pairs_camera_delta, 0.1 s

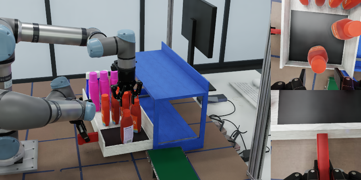R -224 224 1707, 30 82 48, 27 41 -87, 18. L -38 57 1616, 0 90 43, 93 -16 34, 54. Camera 1005, 0 -90 -43

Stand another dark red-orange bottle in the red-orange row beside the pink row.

R: position x=+0 y=-4 z=-1 rotation rx=+0.4 ry=+0.1 rz=-0.1 grip=-17 | L: position x=+0 y=+36 z=+17 rotation rx=+0.0 ry=-0.1 rz=+0.0 grip=-1
